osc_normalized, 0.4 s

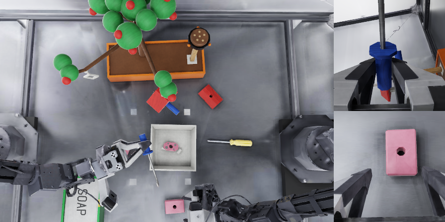R -180 -77 37, -7 64 -77, 100 9 -2, 57. L 8 33 185, 39 -92 -1, 16 8 -98, 13. Camera -6 -5 883, 14 -2 -99, 0 -100 2

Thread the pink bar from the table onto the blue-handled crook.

[-0.004, 0.051, -0.063, 0.000, 0.000, 0.000, -1.00, 0.000, 0.000, 0.000, 0.000, 0.000, 0.000, 1.00]
